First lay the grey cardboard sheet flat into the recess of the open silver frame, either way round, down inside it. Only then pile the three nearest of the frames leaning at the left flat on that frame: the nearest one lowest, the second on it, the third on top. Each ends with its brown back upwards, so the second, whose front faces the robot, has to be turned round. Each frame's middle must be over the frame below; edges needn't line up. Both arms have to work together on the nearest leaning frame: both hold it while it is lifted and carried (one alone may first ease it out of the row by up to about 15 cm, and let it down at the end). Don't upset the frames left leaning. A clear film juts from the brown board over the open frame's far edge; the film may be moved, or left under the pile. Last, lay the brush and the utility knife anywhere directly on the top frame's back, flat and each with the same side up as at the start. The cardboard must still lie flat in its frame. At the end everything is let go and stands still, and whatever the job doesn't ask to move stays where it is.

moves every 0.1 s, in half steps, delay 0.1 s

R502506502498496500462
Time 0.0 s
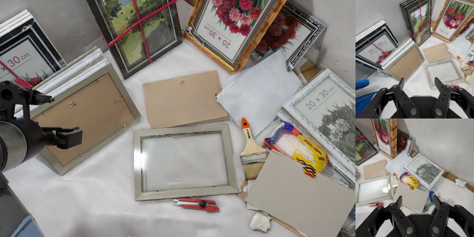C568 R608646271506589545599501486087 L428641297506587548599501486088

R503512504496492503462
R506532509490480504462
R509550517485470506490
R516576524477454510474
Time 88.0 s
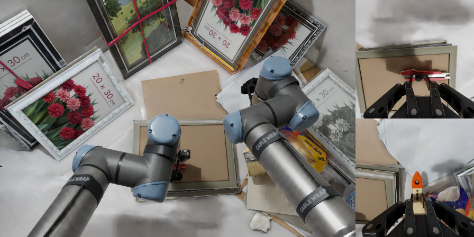C568 R559726324503598479599500516026 L486725298500600501400500501042

R375466479500512502490 L486430498
R348480476500514502490 L451414498
R332488472500516502490 L420408493
R333494472500516500490 L374406488
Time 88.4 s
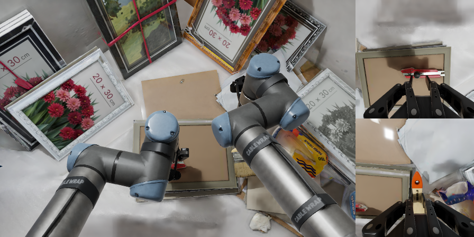C568 R546721322502598479599500512026 L484718298500600500400500501042

R340502473500514500490 L339406483
R371522478500512500490 L317406481
R398538484500508500490 L304410477
R434544490 L314416477
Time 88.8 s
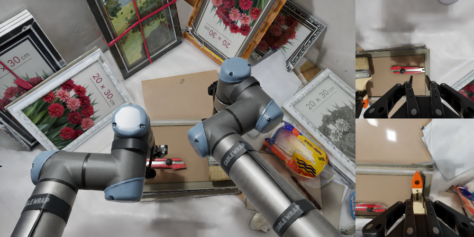C568 R527722319501598479600500506026 L466707297500600501400500501042

R459544494 L326424477
R479534497 L353434481
R489524498 L376442483
R494514499 L409456488
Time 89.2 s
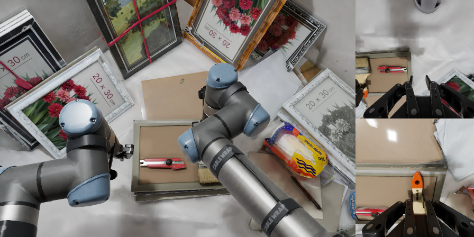C568 R521726318501598479600500504026 L445698294499600500400499501042

R496508499 L432468491
R498504498 L459478494
L475486498
L488492500
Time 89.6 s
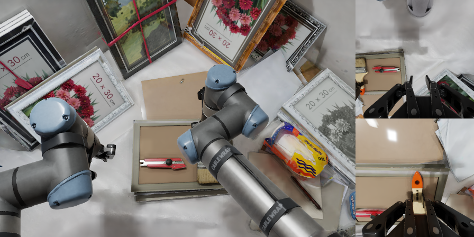C568 R521727318501598479600500504026 L435694293499600500400499501042

L494496501
hold
hold
hold
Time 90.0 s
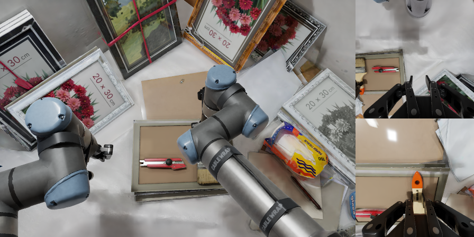C568 R521727318501598479600500504026 L434693293500600500400500501042

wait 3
R500500500500500500529
R500500500500500500529
R500500500500500500529
R500500500500500500529
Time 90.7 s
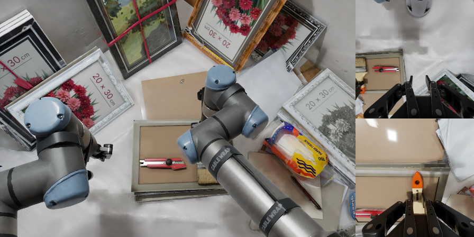C568 R521728318501598479600500504028 L434693293500600501400500501042

R500488502500500500525
R500478502500500500509
R506446499
R512414498
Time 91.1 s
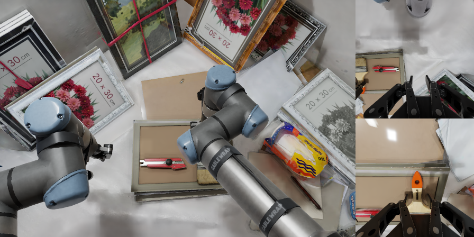C568 R521727317501598478600500504055 L434693293500600501400500501042

R544382487
R573362476
R602360467
R619364461
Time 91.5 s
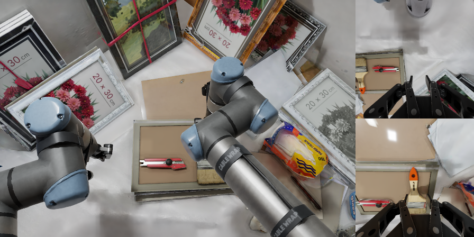C568 R526713316501598478600500504055 L434693293500600501400500501042

R615382461
R609402462
R586426470
R565444477
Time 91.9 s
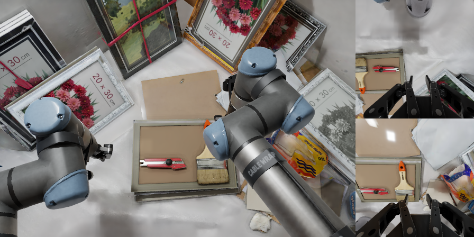C568 R538701312500598479600500504055 L434693293500600501400500501042

R542464485
R527476492
R515486495
R510492498
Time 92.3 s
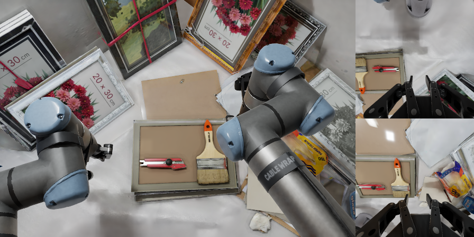C568 R544696310500598479600500504055 L434693293500600501400500501042

R506494499
R504496499
R504496499
hold
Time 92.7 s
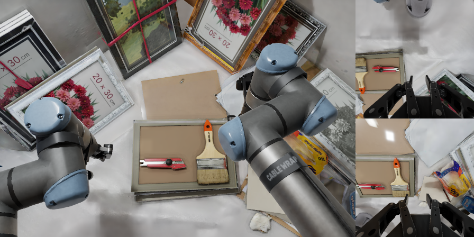C568 R545695309500598479600500504055 L434693293500600501400500501042

hold
hold
hold
hold
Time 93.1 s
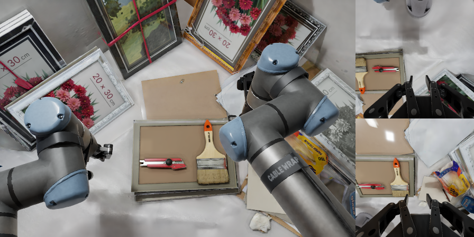C568 R545695309501598479600500504055 L434693293500600501400500501042

hold
hold
hold
hold
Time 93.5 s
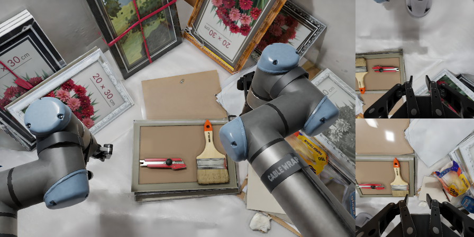C568 R545695309501598479600500504055 L434693293500600501400500501042

hold
hold
hold
hold
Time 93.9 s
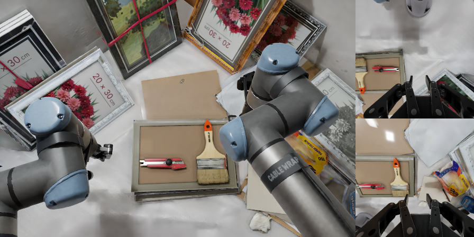C568 R545695309501598479600500504055 L434693293500600501400500501042

hold
hold
hold
hold
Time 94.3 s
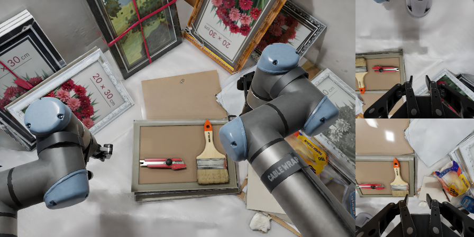C568 R545695309501598479600500504055 L434693293500600501400500501042

done
